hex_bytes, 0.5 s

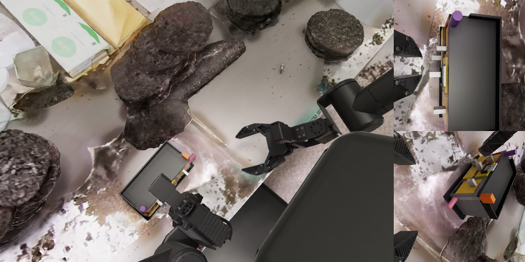R 122 849 212, -77 63 -10, -13 -1 99, 95. L -49 834 61, -27 93 23, 63 -1 78, 30. Camera 946, 0 95 31, 100 0 0

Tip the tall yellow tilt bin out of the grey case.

6FFA1964D81D6318133928F3A4F7768226CD81EB96
